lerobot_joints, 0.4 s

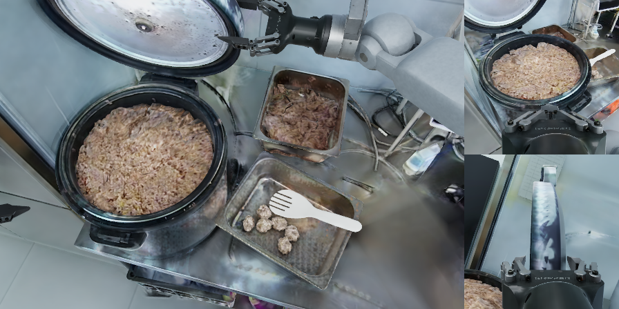R joints -134 -56 91 71 97 23 -43, 642 34 534, 24 97 1, 91 -23 34, 73. L joints 160 -29 -140 -110 -54 36 74, 330 398 384, 49 -56 -67, -75 -66 0, 0. Camera 95 34 951, 51 -1 -86, -2 -100 0
{"right_j1.pos": -134.3, "right_j2.pos": -56.1, "right_j3.pos": 90.9, "right_j4.pos": 70.6, "right_j5.pos": 97.4, "right_j6.pos": 22.6, "right_j7.pos": -43.0, "right_grip.pos": 71, "left_j1.pos": 160.3, "left_j2.pos": -29.2, "left_j3.pos": -140.2, "left_j4.pos": -109.9, "left_j5.pos": -54.1, "left_j6.pos": 36.4, "left_j7.pos": 74.5, "left_grip.pos": 0}

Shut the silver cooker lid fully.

{"right_j1.pos": -130.3, "right_j2.pos": -51.3, "right_j3.pos": 86.6, "right_j4.pos": 84.9, "right_j5.pos": 82.8, "right_j6.pos": 31.4, "right_j7.pos": -28.8, "right_grip.pos": 71, "left_j1.pos": 160.3, "left_j2.pos": -29.2, "left_j3.pos": -140.2, "left_j4.pos": -109.9, "left_j5.pos": -54.1, "left_j6.pos": 36.4, "left_j7.pos": 74.5, "left_grip.pos": 0}
